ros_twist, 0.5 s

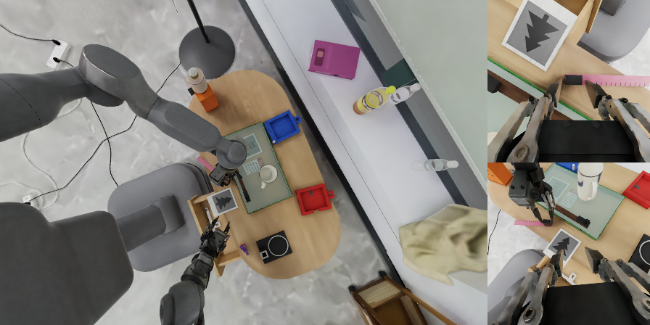R 263 -92 142, 38 33 -86, 66 -75 0, 45. L 314 77 23, -29 -17 -94, -51 86 0, 47. Camera 411 54 841, 2 6 -100, 93 -37 0

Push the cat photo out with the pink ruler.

right_twist: {linear: {x: 0.000, y: 0.000, z: 0.000}, angular: {x: 0.00, y: 0.00, z: 0.00}}
right_gripper: {position: 0.046}
left_twist: {linear: {x: -0.001, y: -0.001, z: -0.001}, angular: {x: 0.00, y: 0.00, z: -0.01}}
left_gripper: {position: 0.002}
